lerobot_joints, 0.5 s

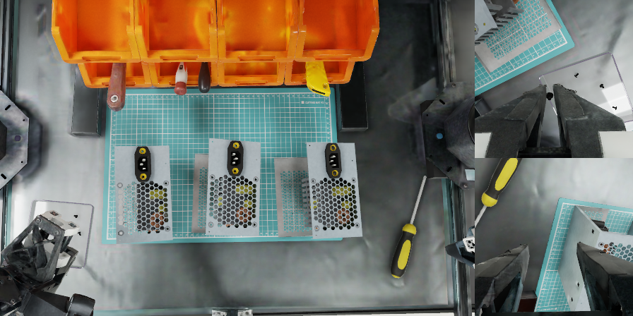R joints 65 -34 38 -16 70 -37, -193 -319 232, -15 34 -93, -25 90 37, 39. L joints -52 -8 28 18 71 -27, -199 237 169, 16 -22 -96, -83 49 -26, 5. Camera -161 1 806, 16 -2 -99, -2 -100 2
{"right_j1.pos": 65.5, "right_j2.pos": -34.3, "right_j3.pos": 38.2, "right_j4.pos": -16.2, "right_j5.pos": 70.0, "right_j6.pos": -36.7, "right_grip.pos": 70, "left_j1.pos": -51.9, "left_j2.pos": -8.5, "left_j3.pos": 27.8, "left_j4.pos": 17.8, "left_j5.pos": 70.8, "left_j6.pos": -27.1, "left_grip.pos": 9}

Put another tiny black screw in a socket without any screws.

{"right_j1.pos": 65.5, "right_j2.pos": -34.3, "right_j3.pos": 38.2, "right_j4.pos": -16.2, "right_j5.pos": 70.0, "right_j6.pos": -36.7, "right_grip.pos": 70, "left_j1.pos": -50.9, "left_j2.pos": -8.1, "left_j3.pos": 15.4, "left_j4.pos": 30.4, "left_j5.pos": 79.5, "left_j6.pos": -43.7, "left_grip.pos": 4}
